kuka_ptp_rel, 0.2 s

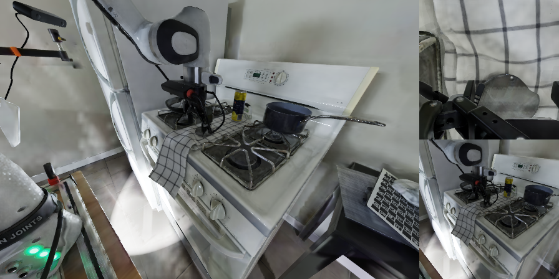R joints 6 -2 -14 -136 -1 134 2, 484 -73 37, 0 0 -100, 17 98 0, 87. Camera 136 -408 282, 67 52 -53, 63 -78 4

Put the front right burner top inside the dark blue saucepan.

PTP_REL {A1 0.02, A2 0.67, A3 0.00, A4 -0.15, A5 0.23, A6 0.85, A7 -0.13}
GRIP(87.6)
